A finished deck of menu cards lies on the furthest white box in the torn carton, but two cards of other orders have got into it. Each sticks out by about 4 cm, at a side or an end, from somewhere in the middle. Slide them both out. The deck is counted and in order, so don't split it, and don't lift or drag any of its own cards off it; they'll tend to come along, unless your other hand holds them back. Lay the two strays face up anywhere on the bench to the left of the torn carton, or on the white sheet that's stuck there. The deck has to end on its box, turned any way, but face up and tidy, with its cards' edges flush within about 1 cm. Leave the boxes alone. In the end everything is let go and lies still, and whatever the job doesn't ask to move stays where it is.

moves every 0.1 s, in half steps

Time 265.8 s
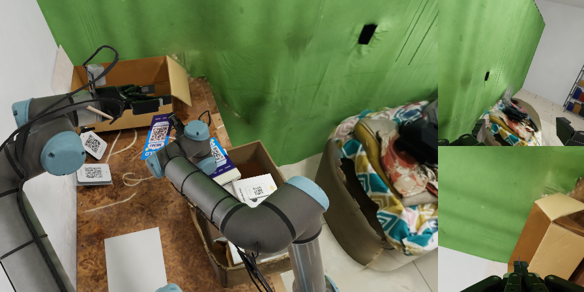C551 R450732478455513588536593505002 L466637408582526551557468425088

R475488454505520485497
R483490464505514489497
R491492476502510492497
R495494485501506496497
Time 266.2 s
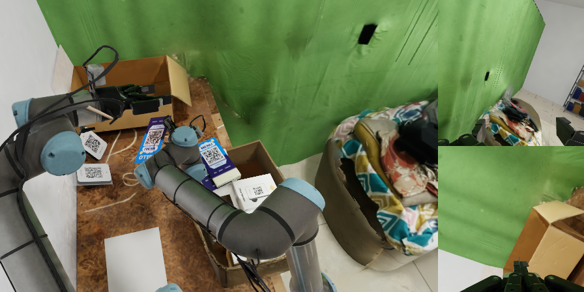C551 R447731474462513591541591504002 L466637408582526551557468425088

R498496491
R499496496
hold
hold
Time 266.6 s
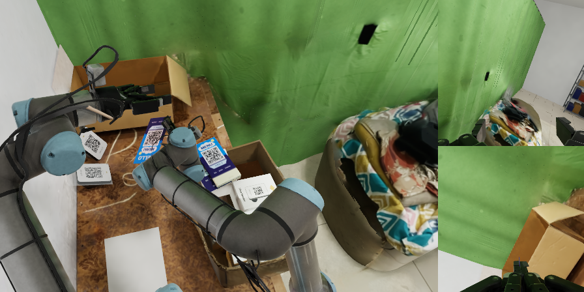C551 R447731473463514592542591503002 L466637408582526551557468425088

hold
hold
hold
hold
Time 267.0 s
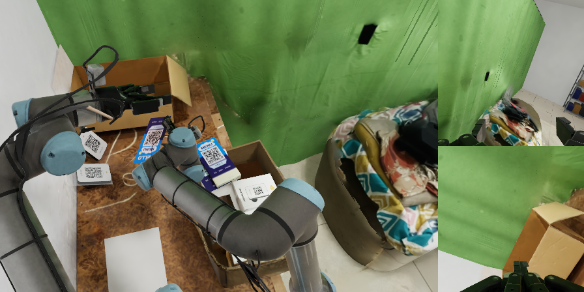C551 R447730473463513592541591503002 L466637408582526551557468425088

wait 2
R470542489498498500497
R395640457490494498497
R311768401481490494497
R324754406481490494497
R366700422485492495497
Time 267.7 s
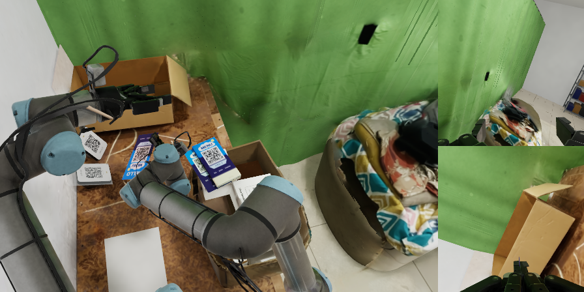C551 R430752465460519590542591500002 L466637408582526551557468425088

R350750381483492492497
R390692404489494494497
R370746365486492491497
R405690391489494494497
